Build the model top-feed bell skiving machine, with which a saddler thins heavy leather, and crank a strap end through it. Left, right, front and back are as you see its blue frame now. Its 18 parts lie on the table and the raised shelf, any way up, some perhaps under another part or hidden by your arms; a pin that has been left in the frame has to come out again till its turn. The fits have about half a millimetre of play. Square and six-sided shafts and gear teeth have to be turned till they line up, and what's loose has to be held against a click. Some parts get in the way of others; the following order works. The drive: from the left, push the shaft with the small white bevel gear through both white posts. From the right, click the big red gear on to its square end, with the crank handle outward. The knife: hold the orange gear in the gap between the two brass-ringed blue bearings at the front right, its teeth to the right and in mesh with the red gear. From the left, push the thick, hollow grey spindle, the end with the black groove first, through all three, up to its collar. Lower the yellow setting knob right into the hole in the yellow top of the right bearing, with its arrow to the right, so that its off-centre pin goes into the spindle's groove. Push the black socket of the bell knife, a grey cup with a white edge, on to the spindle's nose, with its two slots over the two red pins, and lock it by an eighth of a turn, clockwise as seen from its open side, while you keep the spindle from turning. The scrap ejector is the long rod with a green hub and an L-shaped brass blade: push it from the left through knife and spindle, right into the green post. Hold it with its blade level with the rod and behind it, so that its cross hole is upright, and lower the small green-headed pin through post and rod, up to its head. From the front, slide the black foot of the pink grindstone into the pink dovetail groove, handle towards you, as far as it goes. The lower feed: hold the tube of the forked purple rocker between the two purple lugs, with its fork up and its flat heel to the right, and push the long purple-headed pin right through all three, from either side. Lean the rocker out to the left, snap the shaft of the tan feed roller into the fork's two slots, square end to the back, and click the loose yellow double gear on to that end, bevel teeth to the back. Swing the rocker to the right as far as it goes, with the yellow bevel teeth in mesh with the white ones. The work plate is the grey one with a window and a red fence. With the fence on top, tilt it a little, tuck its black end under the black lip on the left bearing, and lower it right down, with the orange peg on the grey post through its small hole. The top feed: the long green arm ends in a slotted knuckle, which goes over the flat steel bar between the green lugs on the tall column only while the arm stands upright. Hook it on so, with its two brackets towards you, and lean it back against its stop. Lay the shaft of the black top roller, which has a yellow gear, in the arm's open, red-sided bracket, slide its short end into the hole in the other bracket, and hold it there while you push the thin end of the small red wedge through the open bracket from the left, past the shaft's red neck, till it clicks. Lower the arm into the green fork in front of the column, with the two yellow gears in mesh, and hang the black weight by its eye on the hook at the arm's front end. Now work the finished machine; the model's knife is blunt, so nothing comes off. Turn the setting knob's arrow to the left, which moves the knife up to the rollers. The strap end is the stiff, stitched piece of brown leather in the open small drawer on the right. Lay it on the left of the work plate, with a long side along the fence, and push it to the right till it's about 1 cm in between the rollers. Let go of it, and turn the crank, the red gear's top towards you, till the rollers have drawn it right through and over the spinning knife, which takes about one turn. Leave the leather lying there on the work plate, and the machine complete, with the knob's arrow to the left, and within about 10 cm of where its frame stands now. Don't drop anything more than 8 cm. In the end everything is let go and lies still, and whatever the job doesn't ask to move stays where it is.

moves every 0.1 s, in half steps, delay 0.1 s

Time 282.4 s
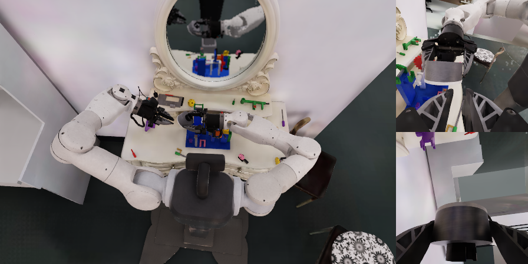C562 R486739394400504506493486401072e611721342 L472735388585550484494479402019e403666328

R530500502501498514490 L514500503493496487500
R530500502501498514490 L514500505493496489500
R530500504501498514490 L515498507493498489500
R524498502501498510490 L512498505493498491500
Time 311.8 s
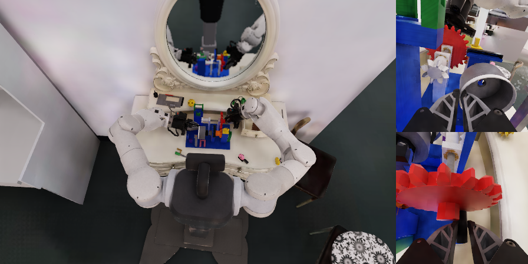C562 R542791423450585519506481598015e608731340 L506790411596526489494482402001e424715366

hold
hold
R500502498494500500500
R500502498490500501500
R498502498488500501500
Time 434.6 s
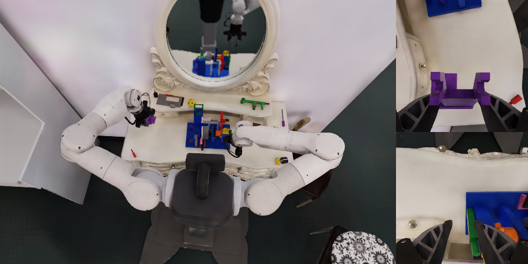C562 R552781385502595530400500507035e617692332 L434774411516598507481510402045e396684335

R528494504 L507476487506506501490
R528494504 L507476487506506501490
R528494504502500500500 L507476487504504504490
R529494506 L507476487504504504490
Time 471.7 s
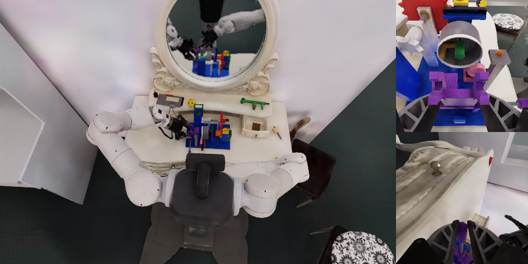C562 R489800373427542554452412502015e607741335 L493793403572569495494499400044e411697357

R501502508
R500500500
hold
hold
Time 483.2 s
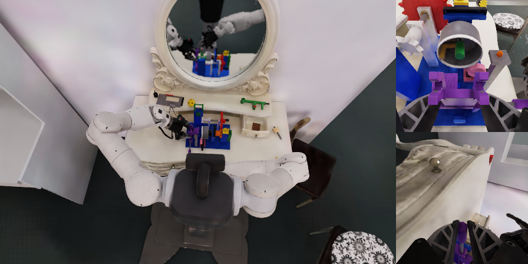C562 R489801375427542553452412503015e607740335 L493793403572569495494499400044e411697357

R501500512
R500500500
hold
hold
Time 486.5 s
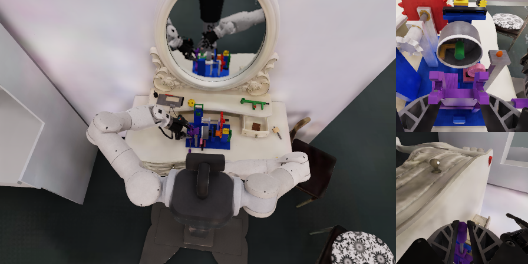C562 R490800375425543551452412503014e608739335 L493793403572569495494499400044e411697357

hold
hold
R500500500
R500500504
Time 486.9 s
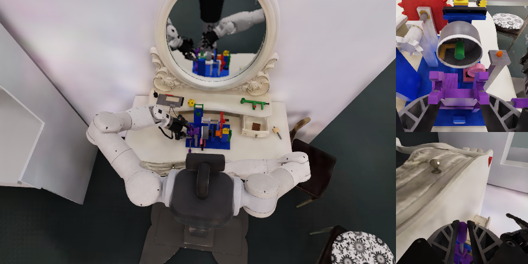C562 R490800375425543550452412503014e608739335 L493793403572569495494499400044e411697357

R499500508
R499500510500502500490
R499500510
R499500508498498500490
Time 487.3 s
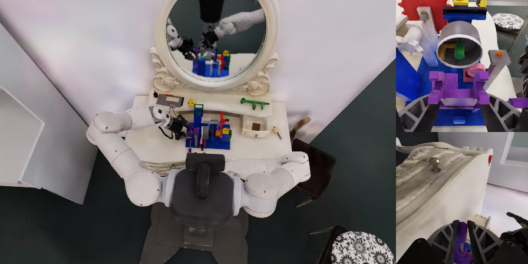C562 R490800377425543551452412504014e608739335 L493793403572569495494499400044e411697357

R499502508496496500490
R499502508
R501502508
R500502506
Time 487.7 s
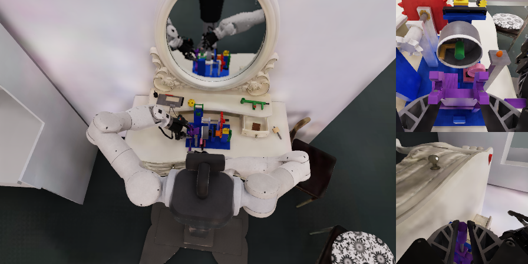C562 R490800378424544549452412505015e608738336 L493793403572569495494499400044e411697357

R501502508
R501502508
R501502510
R501502510
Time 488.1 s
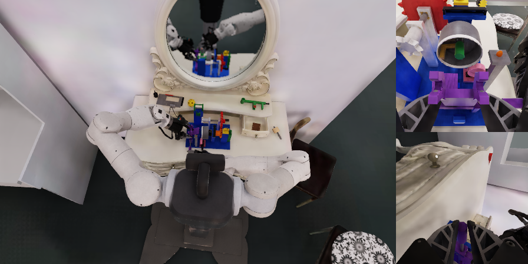C562 R490800380424544549452412505015e608738336 L493793403572569495494499400044e411697357

R501502510
R499502510
R499502510
R499502510
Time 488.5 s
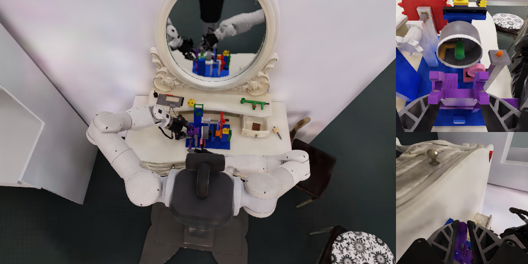C562 R490800382424544549452412505015e608738337 L493793403572569495494499400044e411697357

R499502508500498500490
R499502508
R499500508
R499500508498502500490
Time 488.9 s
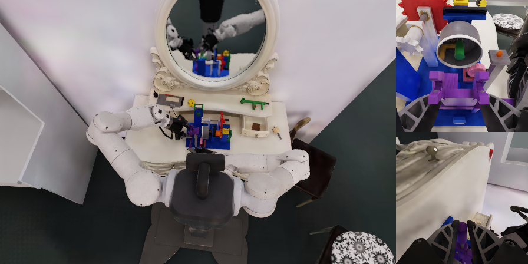C562 R490800383424544548452412504015e607737337 L493793403572569495494499400044e411697357

R499500508
R499502508496500500490
R499502510498498498490
R499502510504496498490
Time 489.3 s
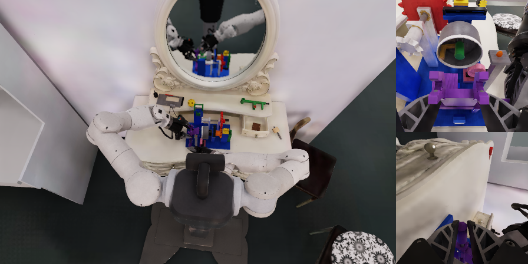C562 R490800385424545548452412506015e607737337 L493793403572569495494499400044e411697357

R498502504
hold
hold
hold
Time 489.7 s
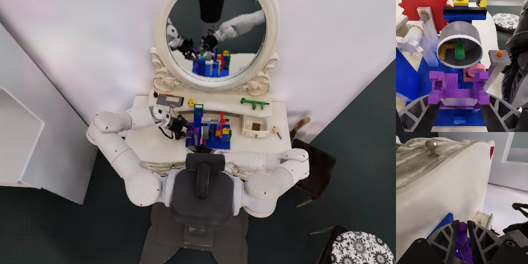C562 R490800386424544547451413504015e607737338 L493793403572569495494499400044e411697357

R498498500 L498500500
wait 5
R500498500
R500498502
R498500504
R499500506
R500500506
R503498508
R503496508500502502490
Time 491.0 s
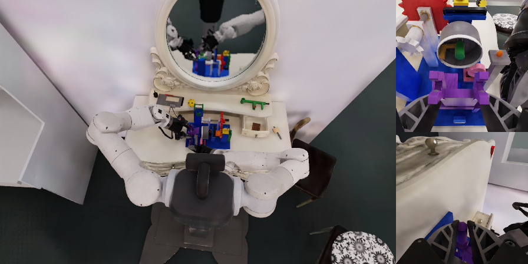C562 R490800387424544547452413504015e607737338 L493793403572569495494499400044e411697357

R503496508
R503498508502500500490
R501500510
R501500510504498500490
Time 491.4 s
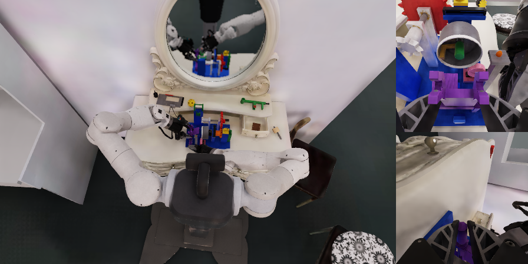C562 R490800387424544547452413504015e607737338 L493793403572569495494499400044e411697357

R501498510
R500500500500500500490
hold
hold
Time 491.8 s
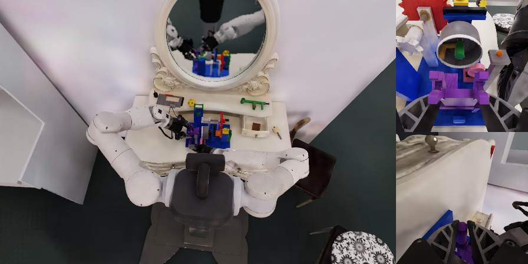C562 R490800388423544547452412503014e607736338 L493793403572569495494499400044e411697357

hold
R500500502
R500500504
R500500506
R501500508
R500500500
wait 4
L498500500499500490508
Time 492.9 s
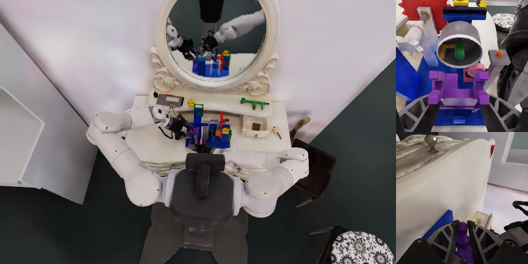C562 R490800388423544547452412503014e607736338 L493793403572569495494499400044e410697357

L496500500499500482500
L494500500498498478500
L494500500498498476500
L494500500498500476500
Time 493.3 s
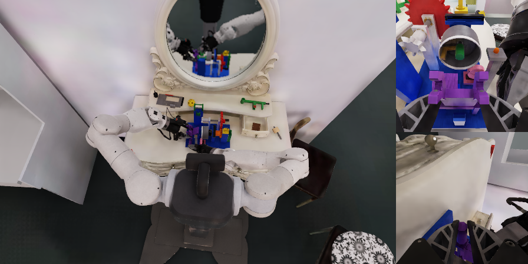C562 R490800388423544547452412503014e607737338 L492793403582557495494499400045e409702356

L494500500500500476500
L494500500500500478500
L494500500498500478500
L494502500498500476500
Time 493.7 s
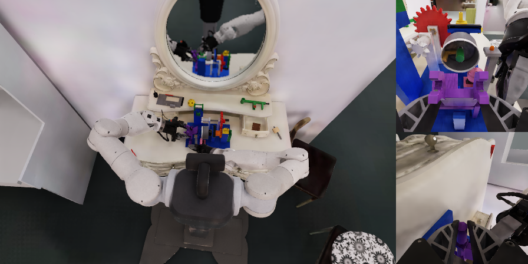C562 R490800388423544547452412503014e607737338 L491793403590543494494499400045e408709356

L492502501500500476500
L492502501500502478500
L494502500498502478500
L494504500498500478500
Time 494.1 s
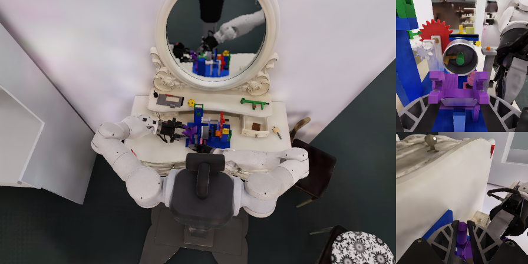C562 R490800388423544547452412503014e607737338 L490793404596527494494499400045e409716356

L494504500500500478500
L496504500501500488500
L498502500
hold
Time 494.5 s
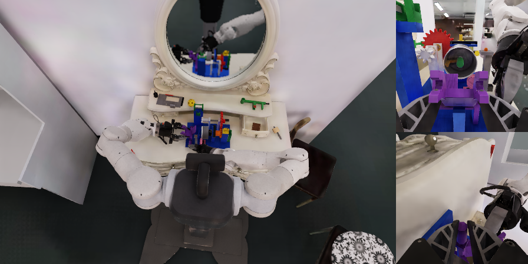C562 R490800388423544547452412503014e607737338 L489793404598517494494499400045e410722356

hold
L498502500500500500514
L498502500500500500511
L498502502500500500507
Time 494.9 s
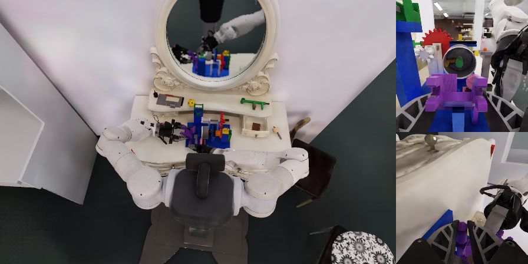C562 R490800388423544547452412503014e607737338 L489793403598517493493499400056e410722356

L498500504
L500500504
L500500504
L484498505
L468496507
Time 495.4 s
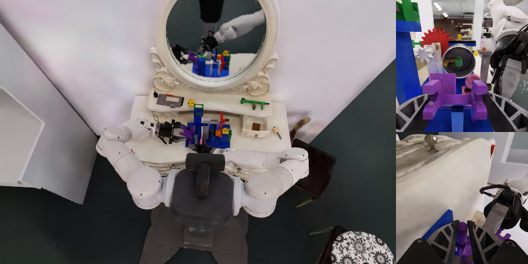C562 R490800388423544547452412503014e607737338 L489793403598517492492499400056e410722356

L449494510
L447492508
L463496509
L471496508e487510485
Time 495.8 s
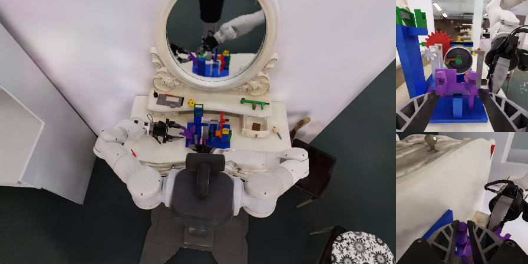C562 R490800388423544547452412503014e607737338 L480792403598517493493499400056e408723353

L472496506e487512483
L469498509
L476498506
L480498506
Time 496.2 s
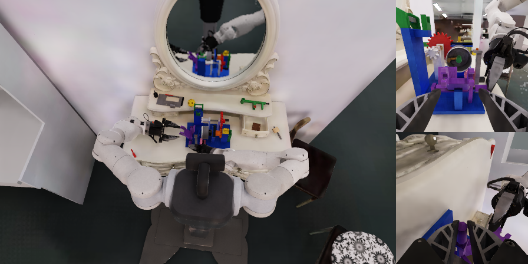C562 R490800388423544547452412503014e607737338 L475791404598517492492499400056e406724351

L484498505
L486500505
L486500505
L486500505
